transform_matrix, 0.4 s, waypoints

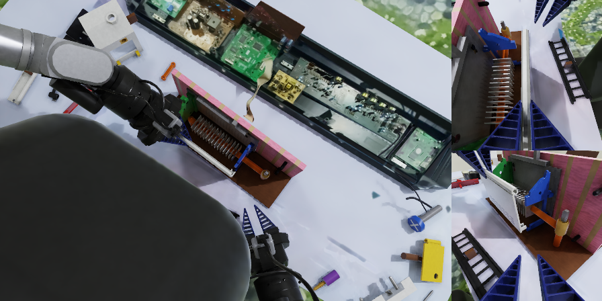R 197 -110 68, 60 73 -33, 78 -63 2, 23. L 248 102 122, 1 -74 -68, -99 8 -10, 13. Camera 145 -71 989, 15 10 -98, 54 -84 0
right matrix: 0.193 0.777 0.600 0.197 0.275 -0.629 0.727 -0.110 0.942 0.025 -0.335 0.068; gripper: 0.023
left matrix: -0.126 -0.992 0.007 0.248 -0.673 0.081 -0.735 0.102 0.729 -0.097 -0.678 0.122; gripper: 0.013

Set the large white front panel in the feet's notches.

right gripper: 0.024
left matrix: -0.130 -0.992 0.007 0.255 -0.672 0.083 -0.736 0.102 0.729 -0.100 -0.677 0.122; gripper: 0.000
